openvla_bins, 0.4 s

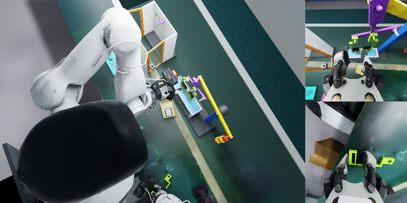R 13 457 1123, -23 12 97, 54 -81 23, 44. L 109 -74 1017, 78 -34 53, 49 85 -19, 34. Camera 1213, 0 -23 -97

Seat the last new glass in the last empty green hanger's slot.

129 126 119 128 128 128 131 128 128 128 128 128 128 76
